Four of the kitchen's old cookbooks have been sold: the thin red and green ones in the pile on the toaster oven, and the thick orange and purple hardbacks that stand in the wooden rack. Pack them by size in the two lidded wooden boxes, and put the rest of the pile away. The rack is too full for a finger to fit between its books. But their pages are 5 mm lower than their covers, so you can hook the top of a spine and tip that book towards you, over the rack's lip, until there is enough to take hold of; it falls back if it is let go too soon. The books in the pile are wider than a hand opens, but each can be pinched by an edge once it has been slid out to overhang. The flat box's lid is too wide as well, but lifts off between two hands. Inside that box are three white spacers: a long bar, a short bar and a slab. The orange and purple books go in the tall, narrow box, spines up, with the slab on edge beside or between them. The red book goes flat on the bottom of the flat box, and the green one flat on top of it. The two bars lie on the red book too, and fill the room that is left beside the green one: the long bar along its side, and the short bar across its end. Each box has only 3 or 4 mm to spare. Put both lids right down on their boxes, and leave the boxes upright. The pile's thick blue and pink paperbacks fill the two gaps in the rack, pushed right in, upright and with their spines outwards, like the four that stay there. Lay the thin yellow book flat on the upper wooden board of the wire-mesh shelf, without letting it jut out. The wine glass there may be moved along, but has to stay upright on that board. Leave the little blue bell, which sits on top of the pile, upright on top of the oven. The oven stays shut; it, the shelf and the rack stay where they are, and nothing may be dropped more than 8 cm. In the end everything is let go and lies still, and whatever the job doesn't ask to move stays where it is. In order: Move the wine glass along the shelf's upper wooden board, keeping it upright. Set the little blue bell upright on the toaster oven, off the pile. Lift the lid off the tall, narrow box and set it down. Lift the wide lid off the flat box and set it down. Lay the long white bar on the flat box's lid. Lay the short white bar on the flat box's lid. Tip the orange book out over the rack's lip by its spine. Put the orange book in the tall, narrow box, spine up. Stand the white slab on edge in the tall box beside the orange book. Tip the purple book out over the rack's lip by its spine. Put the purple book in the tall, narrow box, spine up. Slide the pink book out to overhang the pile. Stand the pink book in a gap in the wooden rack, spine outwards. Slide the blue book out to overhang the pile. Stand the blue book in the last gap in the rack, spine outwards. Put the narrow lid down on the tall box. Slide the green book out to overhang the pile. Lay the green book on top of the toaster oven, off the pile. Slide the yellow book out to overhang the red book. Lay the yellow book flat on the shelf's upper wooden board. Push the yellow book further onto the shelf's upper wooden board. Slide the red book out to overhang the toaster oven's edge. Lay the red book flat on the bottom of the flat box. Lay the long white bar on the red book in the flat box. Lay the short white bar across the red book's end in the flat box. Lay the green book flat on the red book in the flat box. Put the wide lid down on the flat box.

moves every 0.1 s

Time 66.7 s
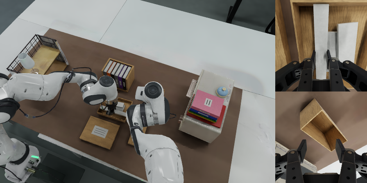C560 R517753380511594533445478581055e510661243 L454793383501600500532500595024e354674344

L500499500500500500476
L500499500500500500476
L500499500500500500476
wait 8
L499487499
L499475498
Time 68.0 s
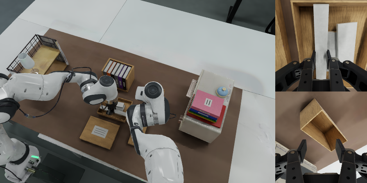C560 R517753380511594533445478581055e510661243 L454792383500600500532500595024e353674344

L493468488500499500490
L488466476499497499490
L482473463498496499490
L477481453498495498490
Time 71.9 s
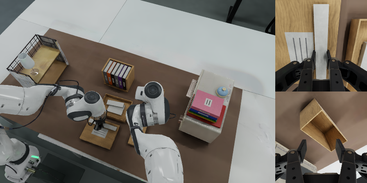C560 R517753380511594533445478581055e510661243 L439791359501600500533500594024e340665329

L501499500500500500519
L500499500500500500512
hold
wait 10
L499486501
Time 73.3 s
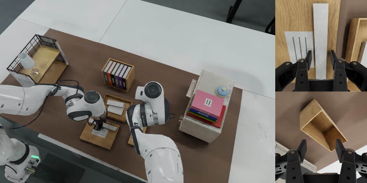C560 R517753380511594533445478581055e510661243 L439791359501600499533500594043e340665329

L500472503
L506470517501498500500
L511473531501497500500
L511482531501497500500
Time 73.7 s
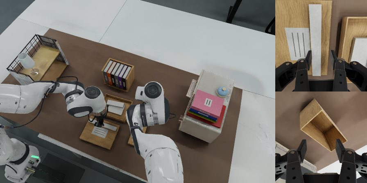C560 R517753380511594533445478581055e510661243 L441785362501600499532500595043e339665329

L513493537501497501508
L517501540500497501508
L520506542500497502507
L523508547501497502500
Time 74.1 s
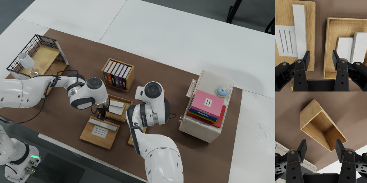C560 R517753380511594533445478581055e510661243 L445781373503600498528501596051e342667333

L524509550502497502500
L524508548502497502500
L518506537502498503500
L515505533502498503500
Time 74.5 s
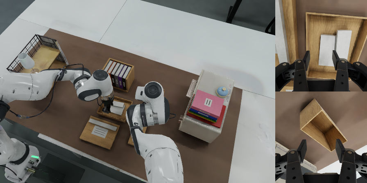C560 R517753380511594533445478581055e510661243 L450783384502600498524502597051e348670340

L513504529503499503500
L511503528503499502500
L510503526503499502500
L508503523503499502500
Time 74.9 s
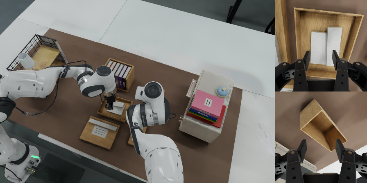C560 R517753380511594533445478581055e510661243 L453783389503600497523502597051e351672344

L506503521503499502500
L506504520503499502500
L505504519503500503500
L505504519503500503500
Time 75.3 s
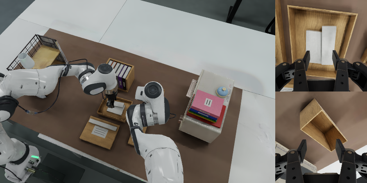C560 R517753380511594533445478581055e510661243 L455783392503600497522502598051e352674345

L505504518504500503500
L504504516504500502500
L502504513503500502500
L501503511503500502500
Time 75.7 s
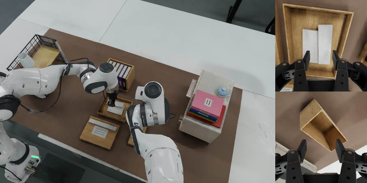C560 R517753380511594533445478581055e510661243 L456783394503600497521502598051e353675347

L500503510503500502500
L500503510503500502500
L500503509503500502500
L500503508503500502500
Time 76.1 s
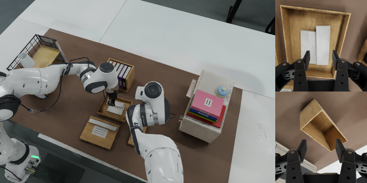C560 R517753380511594533445478581055e510661243 L456783395502600498522501598051e353675347

L501503505
L501502502
hold
hold
